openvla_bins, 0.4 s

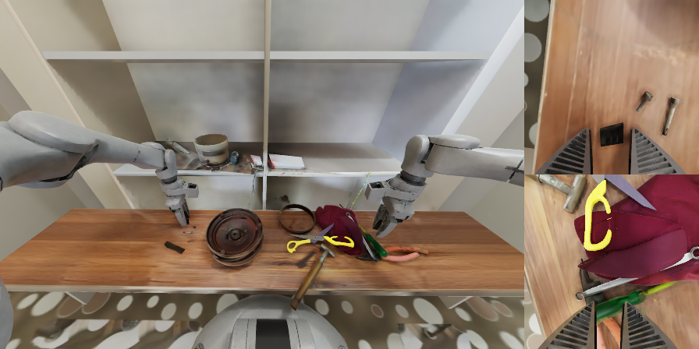R 439 212 608, 0 84 55, 25 -53 81, 29. L -372 221 781, 0 84 55, 14 54 -83, 42. Base. Camera 633, 0 -84 -55

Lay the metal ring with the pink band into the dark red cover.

128 128 128 128 128 128 63 112 79 93 124 128 129 91 128 128 128
